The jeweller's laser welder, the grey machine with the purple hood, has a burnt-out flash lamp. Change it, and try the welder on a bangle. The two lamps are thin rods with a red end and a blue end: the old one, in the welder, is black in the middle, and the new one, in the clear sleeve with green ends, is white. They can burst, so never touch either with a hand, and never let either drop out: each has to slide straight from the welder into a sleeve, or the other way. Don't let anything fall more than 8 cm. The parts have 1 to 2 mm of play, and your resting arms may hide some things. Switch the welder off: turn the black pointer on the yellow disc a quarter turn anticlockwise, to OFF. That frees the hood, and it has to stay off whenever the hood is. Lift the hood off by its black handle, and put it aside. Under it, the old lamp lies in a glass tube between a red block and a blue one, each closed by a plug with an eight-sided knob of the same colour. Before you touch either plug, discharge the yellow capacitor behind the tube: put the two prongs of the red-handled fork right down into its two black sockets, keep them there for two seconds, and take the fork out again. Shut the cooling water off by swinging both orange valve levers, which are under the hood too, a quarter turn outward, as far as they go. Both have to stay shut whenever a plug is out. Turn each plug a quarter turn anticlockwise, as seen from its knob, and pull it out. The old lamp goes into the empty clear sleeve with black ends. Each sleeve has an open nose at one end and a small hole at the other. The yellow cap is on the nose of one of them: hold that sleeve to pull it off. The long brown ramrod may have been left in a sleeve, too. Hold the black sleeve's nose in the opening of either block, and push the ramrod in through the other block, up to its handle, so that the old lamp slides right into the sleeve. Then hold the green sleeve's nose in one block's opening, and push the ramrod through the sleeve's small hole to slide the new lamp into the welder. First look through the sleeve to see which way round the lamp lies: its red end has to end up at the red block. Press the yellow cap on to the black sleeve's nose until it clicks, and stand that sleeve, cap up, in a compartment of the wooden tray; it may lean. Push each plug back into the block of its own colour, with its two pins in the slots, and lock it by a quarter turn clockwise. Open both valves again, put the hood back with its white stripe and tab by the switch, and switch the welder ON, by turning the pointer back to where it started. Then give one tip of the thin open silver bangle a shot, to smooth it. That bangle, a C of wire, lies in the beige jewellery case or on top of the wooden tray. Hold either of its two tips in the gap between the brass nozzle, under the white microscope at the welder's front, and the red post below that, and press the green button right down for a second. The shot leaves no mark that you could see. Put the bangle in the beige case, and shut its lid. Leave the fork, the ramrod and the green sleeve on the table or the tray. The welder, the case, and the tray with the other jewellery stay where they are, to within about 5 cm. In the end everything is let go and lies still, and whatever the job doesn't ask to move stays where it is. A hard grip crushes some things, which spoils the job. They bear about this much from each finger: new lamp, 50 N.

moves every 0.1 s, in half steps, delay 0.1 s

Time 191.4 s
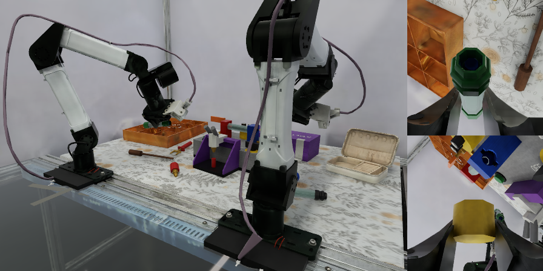C515 R557543467474564573464563432035 L457560500522585548464553423021

R554566463454522510490 L415568446460486545490
R546556470461518509490 L420562453463486543490
R553562465458520510490 L414564448462486544490
R553568460455520512490 L407564445459486547490
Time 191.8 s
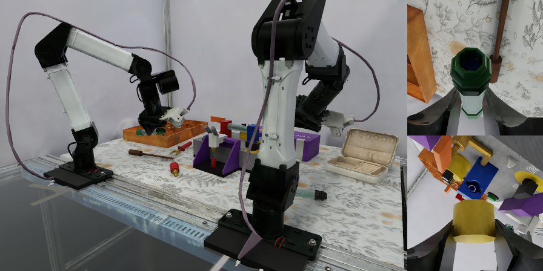C515 R565549463479574564456551427035 L451566496511592537464538415021

R546558466460518511490 L412558447462488544490
R552564462456520511490 L407562445462488546490
R550568457453522512490 L404562441462488546490
R545560463460518511490 L410556446465488543490
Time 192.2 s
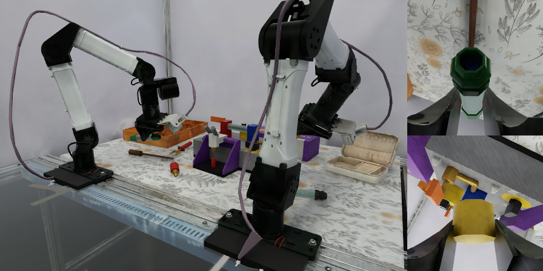C515 R573556458483582554447539424035 L447571492502596527466526410021

R549568459457522511490 L414552448466490542490
R549572454454524514490 L419548450469492539490
R542562460457520513490 L425542453473494536490
R544570456456522515490 L429552457475494535490
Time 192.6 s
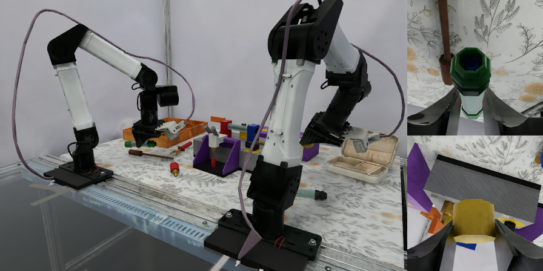C515 R581563453485589543440527424035 L442577490494598519468516407021

R542574451453524516490 L437560460477494531490
R534570454456524515490 L441560465480496530490
R529568456460522515490 L445556466481496527490
R520564461463520514490 L450548471483498523490
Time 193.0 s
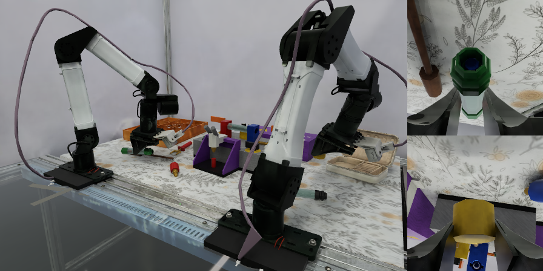C515 R588572449486594531434514427035 L440583488489598515469511406021

R511548470470516513490 L450536471486498522490
R506548476475512511490 L448526470485498524490
R500548480480510511490 L448518470485498524490
R497550481482508510490 L446516469484498526490
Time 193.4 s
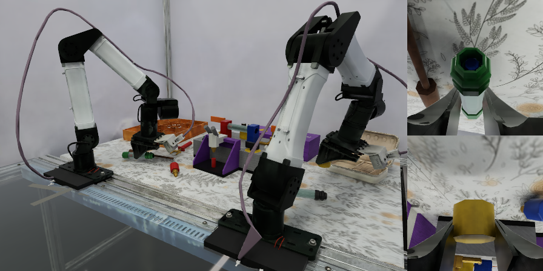C515 R591577446486596524430508429035 L440586489490598515469511405021

R497552483484508510490 L442516467484498526490
R497552483484508510490 L442514467483498528490
R494546484484508510490 L441514467483498528490
R492546483484508510490 L441514467483498528490
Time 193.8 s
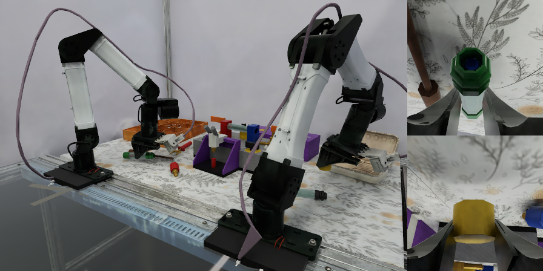C515 R592579447486596523430507429035 L441587489491598515469512405021

R490548482484508510490 L441514467483498528490
R489552482484508510490 L441514467483498528490
R489552482486508511490 L441514467483498528490
R489546482486508511490 L444512468484498526537
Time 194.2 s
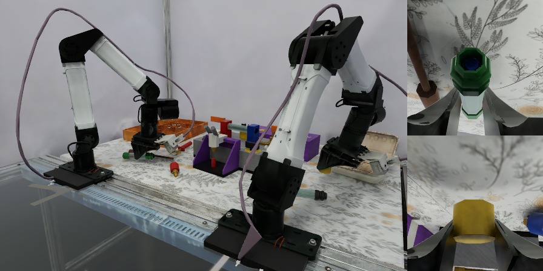C515 R592582446486596523429507429035 L440587488490598514469510405021

R488538483486506511490 L451506471487500523537
R490534484486506511490 L462502476490500517534
R488532483486506511490 L476498485493500510505
R488532483486506511490 L480496486494500508500
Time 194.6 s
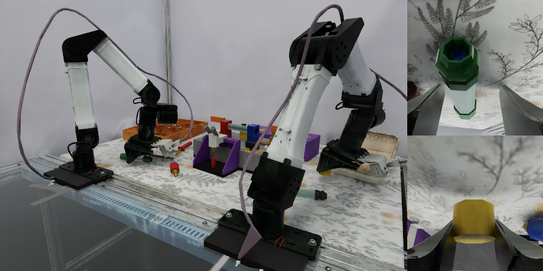C515 R592583446486596523429507430035 L436589486483598510469505405054

R488530483486506511490 L480496486494500508500
R488530483486506511490 L482496487494500508500
R488530483486506511490 L482496487494500508500
R488530483486506511490 L482496487494500508500
R488530483486506511537 L481496489496500509500
R488528483487506509537 L481496489496500509500
R491516487490504508536 L483496490497500507500
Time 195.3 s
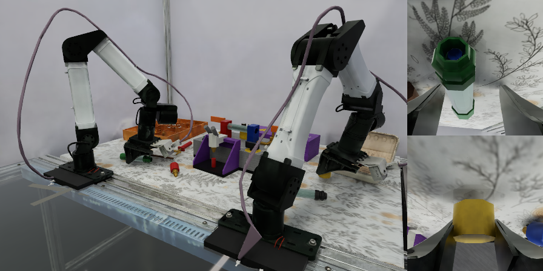C515 R592586446484596521428504430051 L436589486482598510470504405054

R492506490493504506505 L484498491497500507500
R492502490494502504500 L486498492498500505500
R493502492494502504500 L488498492498500505500
R493502492494500504500 L488498492498502505500
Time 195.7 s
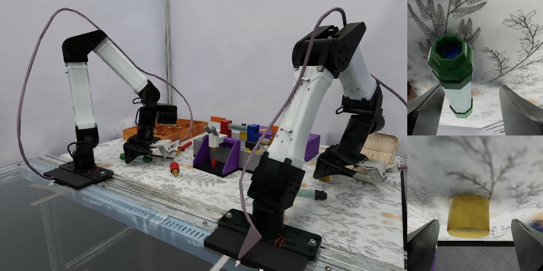C515 R592587445484597520427502431071 L435589486482598509470503405054

R491502491496500505500 L488496492498502505500
R493502492 L488496492498502505500
R492500494 L488496492498502505500
R492500494 L488496492498502505500
R493500492 L488496492498502505500
R493500492 L490498493
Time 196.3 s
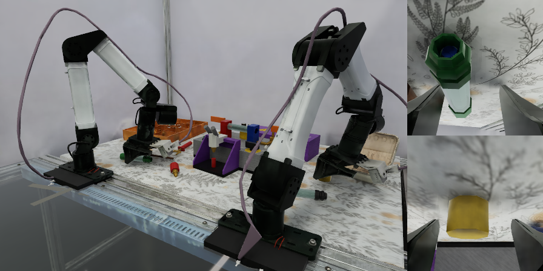C515 R592587445484597519427501431071 L435588485481598509470503405054

R493500492 L494498495
R492500494
R492500494
R492500494
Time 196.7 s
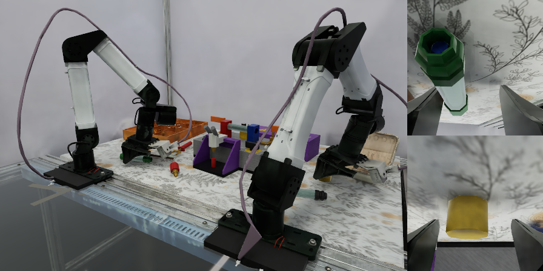C515 R591587445483597519427501431071 L434588485479597508470501405054

R494500495
R494500495
R495500496
R495500496
R495500496
R495500496
R495500496
R495500496
hold
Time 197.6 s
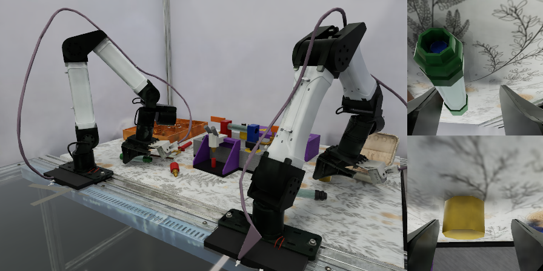C515 R591587444482597518427499431071 L433588485479597508470501405054

hold
hold
hold
R500462500 L503478508500500500507
R498424499499500497500 L505458513500500500507
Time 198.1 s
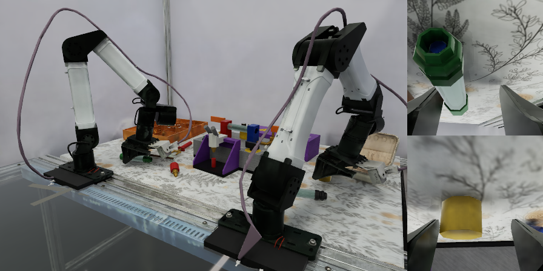C515 R590587444481597517427498431071 L433588485479597508470501405055

R496410494497496492500 L506432516500500496500
R494406493496494485500 L511414520500502489500
R488418488496492480500 L504428521498502486500
R482434485494490480500 L497450521495502487500
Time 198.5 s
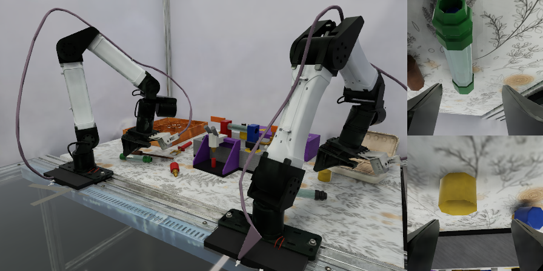C515 R590579442482597515427497431071 L435580486482598508469502405059

R478446481492486474493 L494474519492504488500
R471452476487482470493 L497486521491504485500
R461456465482476463490 L506490536489508471493
R456460456478474457495 L509494548486510458493
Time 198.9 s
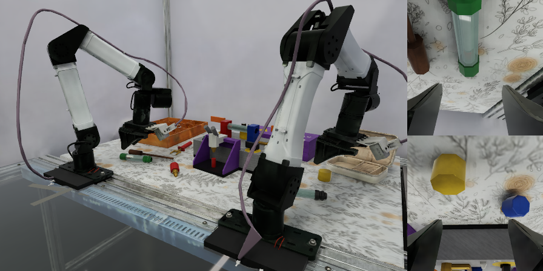C515 R588572440491599510431501428065 L432576488486599505469500405059

R457470450475472454492 L511498558484514449490
R460480447474472451495 L516502562484518444494
R469488447474472451492 L521504560483524442493
R477496448473474448495 L526504560484526438495
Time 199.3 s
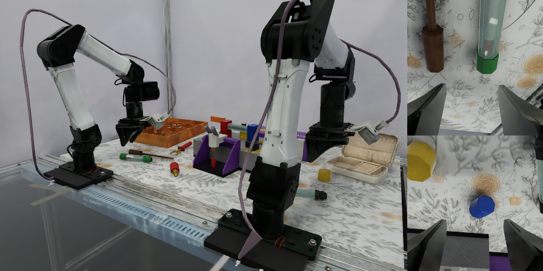C515 R579569433509600498441503419056 L430575496506600496470498404051

R484502453475474445494 L527502561485526441495
R489506456475474443500 L529502562489526442500
R491510461479476444500 L531496549496522454500
R497510468482480448500 L528494530501518468500
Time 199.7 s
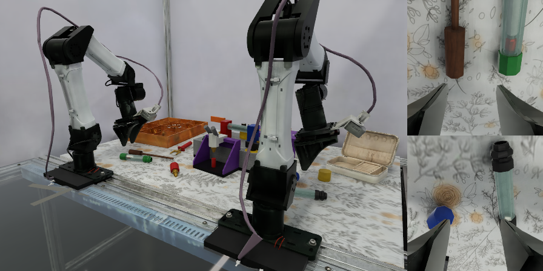C515 R571571424528595486455500411050 L429577503528595485465495407048

R504508477488486453500 L527490519503512479500
R507506485494490460500 L524490515502508486500
R508504493497492468500 L519492515503504488500
R508502497501494474500 L516494514502502490500
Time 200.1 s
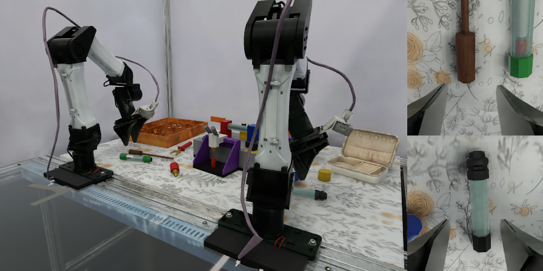C515 R568575419543588480464496407050 L430577504534593483459499409048

R507500503502496477500 L512494512500500491500
R505500502503496479500 L512496512501500492500
R503500503503496479500 L512496512501500492500
R504502502505494480500 L513496510501500492500
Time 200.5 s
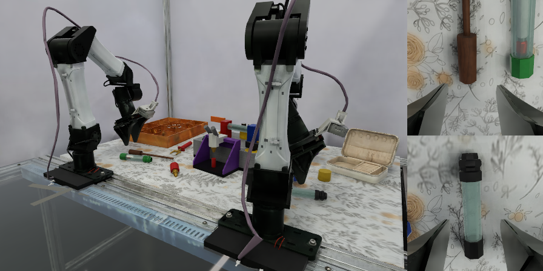C515 R567576417548585478466495406050 L430577504534592483459499409048

R504500502504496482500 L512496512501500492500
R508496506506496483500 L513496510501500492500
R510492511507498485500 L512496512501500492500
R513490510508498486500 L513496510501500494500
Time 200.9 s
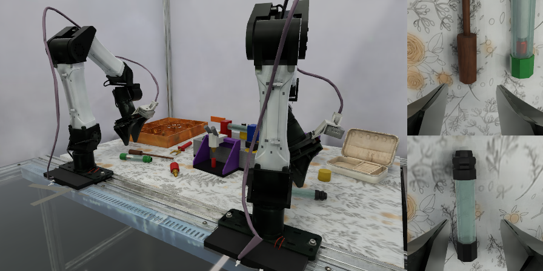C515 R565578416551583478468494406050 L430577504534592483458499409048

R511492509508498488500 L512496512501500492500
R511492509508498488500 L512496512501500492500
R511492509506498487500 L512496512501500492500
R511492509506498487500 L513496510501500492500
R511492509506498487500 L513496510501500494500
R511492509506498487500 L512496512501500494500
R511492509506498487500 L512496512501500494500
R509492509507498490500 L512496512501498494500
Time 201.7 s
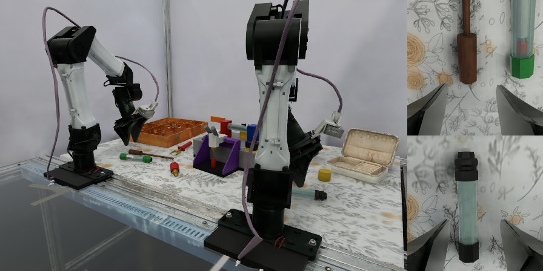C515 R566577416552582478468495405050 L430577504535592483458499409048

R508494506506500492500 L512496512501498492500
R506494505506500492500 L512496512501498492500
R506494505505500494500 L512496512501500494500
R506494505505500494500 L512496512501500494500
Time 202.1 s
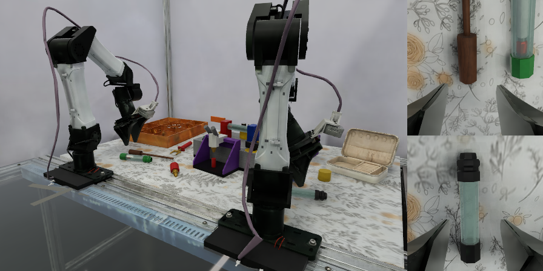C515 R566577417553582479468496405050 L430577504535592483458499409048

R506494505505498494500 L512496512501500494500
R506494505505498494500 L512496512501498494500
R506494505505498494500 L512496512501498494500
R506494505503498493500 L512496512501500492500
R506494505503498493500 L512496512501500492500
R506494505503500493500 L512496512501500492500
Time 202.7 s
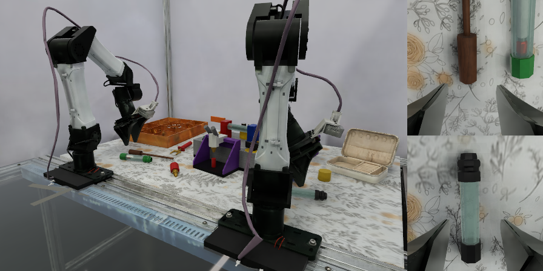C515 R566577417554582479468497405050 L430577504535592483458499409048

R506496505502500495500 L512496512501500494500
R505496504502500495500 L512496512501500494500
R505496504502498495500 L512496512501500494500
R505496504502500495500 L512496512501498494500
R505496504 L512496512501498494500
R505496504 L510496511501500494500
R505496504 L510496511501500494500
R505496504 L510496511501498494500
R505496504 L510496511501500494500
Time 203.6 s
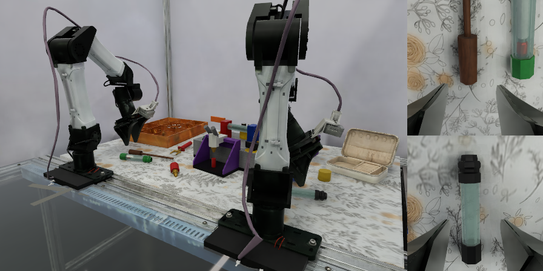C515 R566577417554581479468497405050 L431577504535592483458499409048

R505496504 L510496511501500494500
R503496503 L510496511501500494500
R503498503 L510496511501500494500
L508496510
L507496510
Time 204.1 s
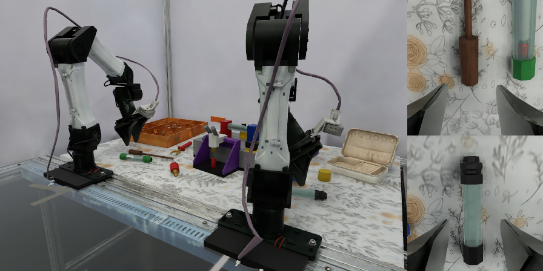C515 R567577417556581480468498405050 L431577505536592483458499409048

L506496507
L505496509
R497520501503498499506 L505516504502496496500
R497536501503498499506 L506532501502496496500
R497536501500498500505 L506536501502494496500
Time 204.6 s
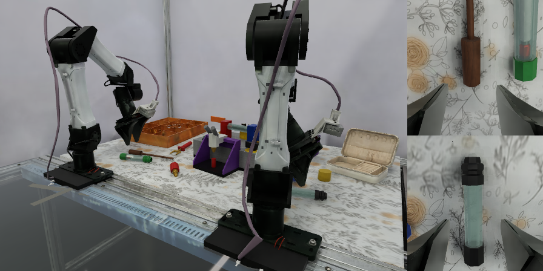C515 R567578417556580480468499405053 L432577505536592483458500409048

R501534507 L503542497
R501532512 L505540502499494497500
R499536506 L505538502
R498528504 L505530502
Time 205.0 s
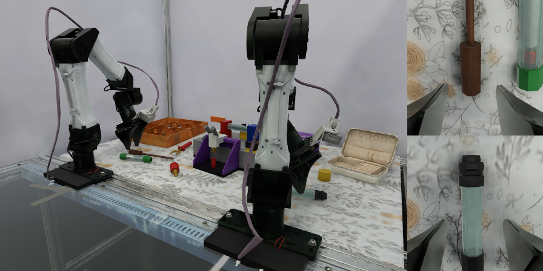C515 R567582417556580481468500405055 L432582505537592484458501409048

R500524504 L504526500
R500522504 L504524500
R499526502 L503528497
R500526500 L503530497
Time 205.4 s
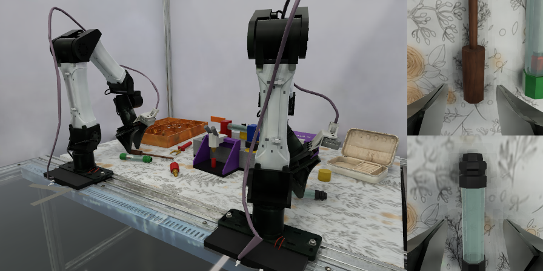C515 R567585417557580482469500405055 L432585505537592484459501409048

R499526502 L503530497
R499520502 L503522497
R500514500 L503516497
R500510500 L503510497
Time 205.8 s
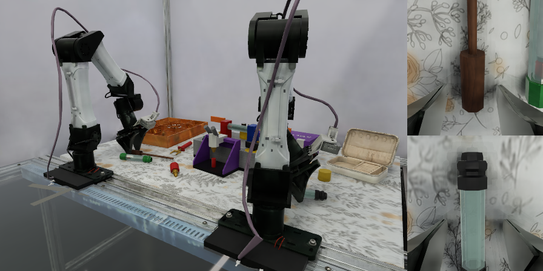C515 R567588417557580481469500405055 L432588505537592484459501409048

R498510499 L504510495
R498510499 L502510495
R498510499 L503510493
R498510499 L501510492
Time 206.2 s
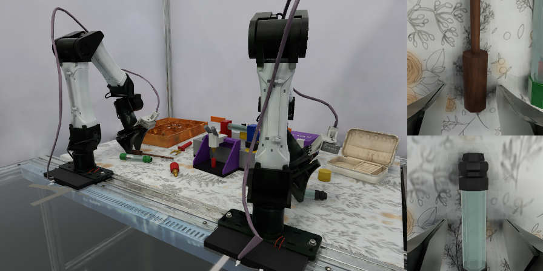C515 R567588417557580482469501405055 L432588506537592485459502409048

R498510499 L501510492
R498510499 L501510492
R496510498 L501510492
R496510498 L501510492
R495510498 L501508492
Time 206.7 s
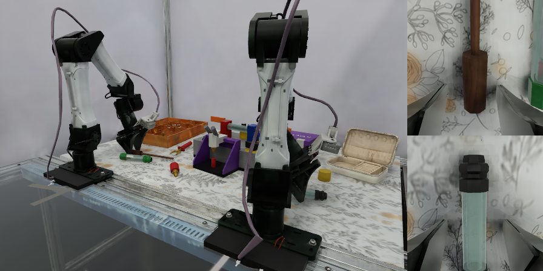C515 R567588417558579481469500405055 L432588506537591485459502409048

R495510498 L502506495
R495510498 L502506495
R495510498 L502506495
R495510498 L502506495
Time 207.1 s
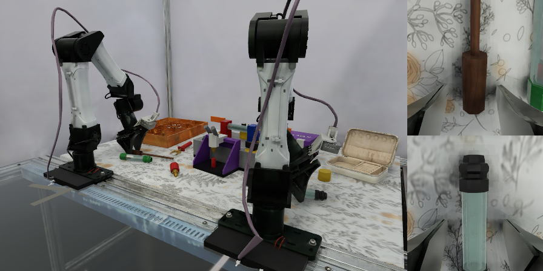C515 R567588417558579481469500405055 L432588506538591485460501408048

R495510498 L502506495
R495510498 L502506495
R495510498 L502506495
R495510498 L502506495
R495510498 L501506494
R495510498 L501506494
R495510498 L502506495
R495510498 L502506495
R495510498 L502506495
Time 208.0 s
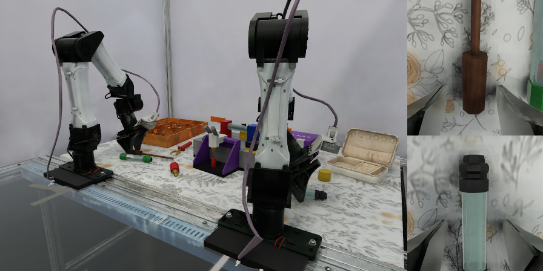C515 R567588417558579481469500405055 L432588506538591485461501408048

R495510498 L502506495
R495510498 L501506494
R495510498 L501506494
R495510498 L501506494
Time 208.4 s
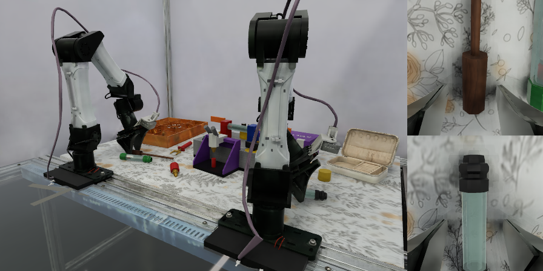C515 R567588417558579481469500405055 L432588506538591485461501408048

R495510498 L502506495
R495510498 L502506495
R495510498 L502506495
R495510498 L501506494
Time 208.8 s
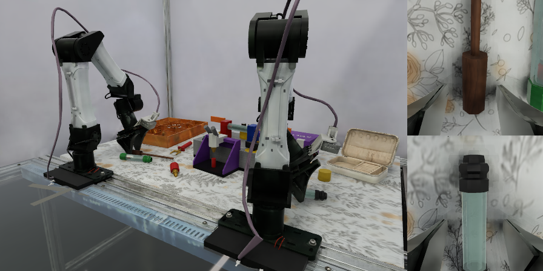C515 R567588417558579481469500405055 L432588506538591485461501408048

R495510498 L501506494
R495510498 L501506494
R495510498 L502506495
R495510498 L502506495
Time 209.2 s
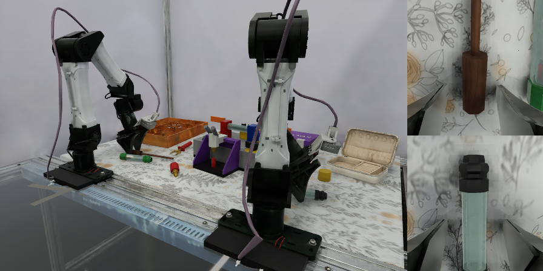C515 R567588417558579481469500405055 L432588506538591485461501408048

R495510498498500504460 L502506495499502497460
R495510498498500504460 L501506494499502497460
R494508499500500504460 L502506496501502498463
R495508502502500505480 L498506499502502501481
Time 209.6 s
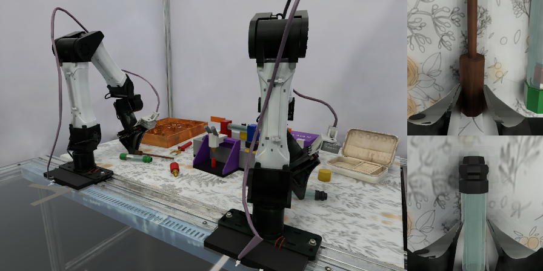C515 R567588417558579481469500405021 L432588505539591484461500408020

R493510501500500504480 L498506499502502501481
R493508501500500504480 L498506499500502500481
R493478501 L498476499
R493448501 L500444500
R494438508503494503490 L515420516505506498490
R496432514503490503490 L530400531510508498490
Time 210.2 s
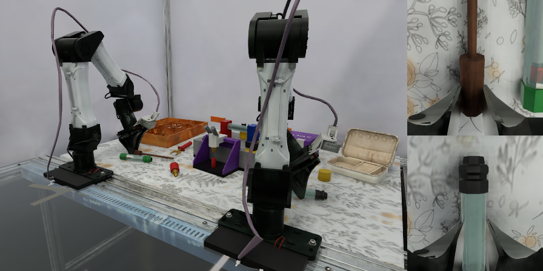C515 R567586417558579480469499405021 L432587504538591482461498408020

R495446511501488503490 L537402539515508496490
R494464504496486505490 L542412539513510495490
R492472503494486504490 L543420537511508496490
R495472506497484503490 L550418545511508496490
